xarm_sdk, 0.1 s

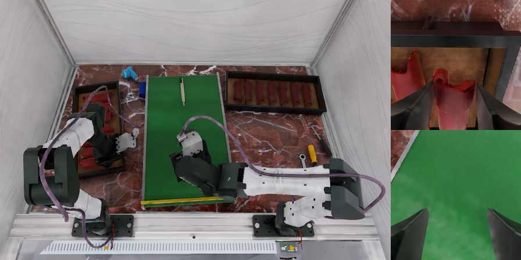R 174 25 169, 77 41 -48, 47 -88 1, 63. L 230 315 40, 0 -23 -97, -98 -19 5, 41. Camera -182 6 952, 51 -1 -86, 0 -100 1
right.set_servo_cartesian([173.6, 25.1, 169.3, 179.1, -61.2, 29.0])
right.set_gripper_position(607)
left.set_servo_cartesian([230.2, 314.7, 40.3, 177.2, -12.7, -78.2])
left.set_gripper_position(389)

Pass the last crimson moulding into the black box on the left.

right.set_servo_cartesian([173.7, 25.1, 169.3, 179.1, -61.2, 28.9])
right.set_gripper_position(611)
left.set_servo_cartesian([237.2, 313.4, 27.3, 178.9, -12.7, -79.0])
left.set_gripper_position(150)
